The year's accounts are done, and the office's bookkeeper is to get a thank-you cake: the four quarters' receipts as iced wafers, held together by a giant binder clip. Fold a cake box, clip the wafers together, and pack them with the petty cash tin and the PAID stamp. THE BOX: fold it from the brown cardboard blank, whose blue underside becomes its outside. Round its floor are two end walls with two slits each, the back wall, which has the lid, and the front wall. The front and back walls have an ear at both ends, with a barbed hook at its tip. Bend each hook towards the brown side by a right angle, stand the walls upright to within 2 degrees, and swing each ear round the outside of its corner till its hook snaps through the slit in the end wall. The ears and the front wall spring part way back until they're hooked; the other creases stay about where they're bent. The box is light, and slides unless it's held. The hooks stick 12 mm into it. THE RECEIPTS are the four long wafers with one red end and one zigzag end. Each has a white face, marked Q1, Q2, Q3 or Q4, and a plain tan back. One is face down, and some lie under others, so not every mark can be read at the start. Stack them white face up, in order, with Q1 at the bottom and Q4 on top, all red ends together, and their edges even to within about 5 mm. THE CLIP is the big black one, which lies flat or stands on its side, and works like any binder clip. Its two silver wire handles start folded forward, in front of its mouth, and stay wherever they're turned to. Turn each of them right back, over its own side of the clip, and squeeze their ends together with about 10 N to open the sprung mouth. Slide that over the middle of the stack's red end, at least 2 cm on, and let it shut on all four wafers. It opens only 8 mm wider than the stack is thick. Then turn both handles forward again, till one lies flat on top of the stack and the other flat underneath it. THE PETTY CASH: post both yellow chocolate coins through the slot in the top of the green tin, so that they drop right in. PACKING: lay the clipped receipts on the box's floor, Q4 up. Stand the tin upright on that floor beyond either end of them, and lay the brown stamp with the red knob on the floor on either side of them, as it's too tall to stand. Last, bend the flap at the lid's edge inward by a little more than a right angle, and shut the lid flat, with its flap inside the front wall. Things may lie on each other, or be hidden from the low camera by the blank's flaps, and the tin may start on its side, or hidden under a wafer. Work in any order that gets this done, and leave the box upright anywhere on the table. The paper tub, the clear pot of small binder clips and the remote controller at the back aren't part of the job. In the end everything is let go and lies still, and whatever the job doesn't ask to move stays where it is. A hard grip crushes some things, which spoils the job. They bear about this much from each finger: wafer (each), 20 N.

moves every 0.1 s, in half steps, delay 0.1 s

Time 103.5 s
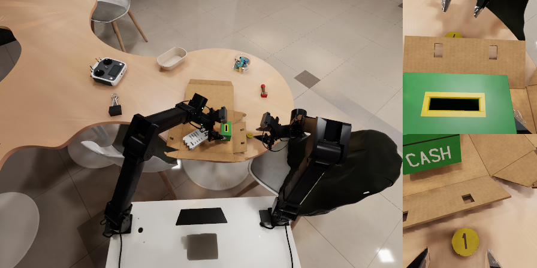C558 R565708383424558529539505592045 L529704384580559494493499400078

R506496498513486509500
R506496498513486509500
R502492500509490509500
R496490500505494508500
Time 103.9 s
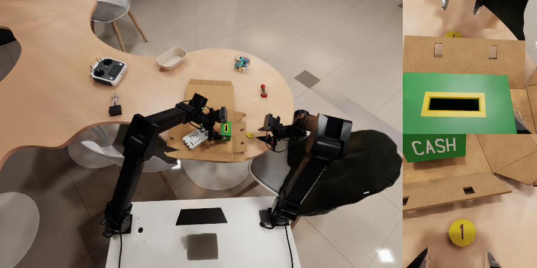C558 R567709383422557526532501595045 L529704384580559493493499400078

R492488499503496508500
R492490499503498508500
R492490499503500508500
R494490500503500508500
